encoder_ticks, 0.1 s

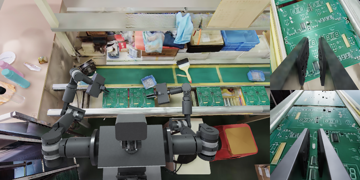R joints 127 -98 95 69 58 -101 103, 379 -140 131, -6 91 -40, 100 6 0, 9. L joints -125 -89 113 -91 -55 109 65, 406 182 176, -16 -58 -80, -94 33 -4, 11. Camera -28 -3 1302, 37 -3 -93, -2 -100 2
3497,929,3127,2829,2708,900,3217,9,630,1039,3332,1014,1421,3284,2792,11

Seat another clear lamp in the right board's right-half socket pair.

3494,930,3128,2815,2706,909,3198,9,630,1039,3332,1014,1421,3284,2792,10
